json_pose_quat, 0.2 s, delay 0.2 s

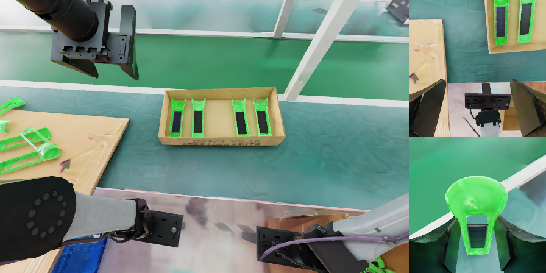R 476 -693 143, 84 -49 -23, -51 -86 -3, 42. L 277 258 312, 44 1 -90, 3 -100 0, 87. Camera 23 28 549, 46 8 -88, 13 -99 -2
{"right": {"position": [0.476, -0.693, 0.143], "rotation": [0.153, 0.755, -0.214, 0.600], "gripper": 0.042}, "left": {"position": [0.277, 0.258, 0.312], "rotation": [0.004, -0.974, -0.012, -0.228], "gripper": 0.087}}

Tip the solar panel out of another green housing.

{"right": {"position": [0.480, -0.707, 0.155], "rotation": [0.172, 0.730, -0.204, 0.629], "gripper": 0.000}}
